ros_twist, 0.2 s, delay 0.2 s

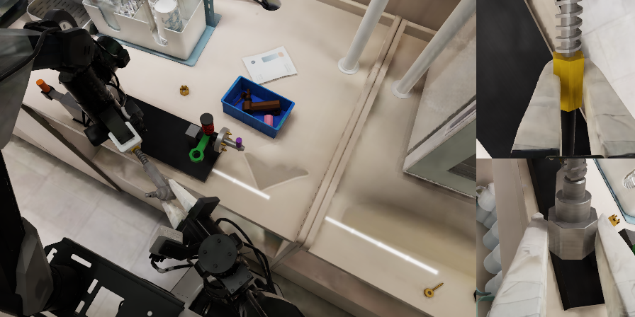R 252 214 97, 40 90 -14, 73 -23 64, 28. L 310 340 81, -9 -28 -95, -91 42 -4, 17. Camera 145 13 695, 35 17 -92, 44 -90 0

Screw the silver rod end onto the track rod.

right_twist: {linear: {x: 0.008, y: -0.003, z: 0.001}, angular: {x: 0.67, y: 1.39, z: -0.21}}
right_gripper: {position: 0.000}
left_twist: {linear: {x: 0.000, y: 0.000, z: 0.000}, angular: {x: 0.00, y: 0.00, z: 0.00}}
left_gripper: {position: 0.000}
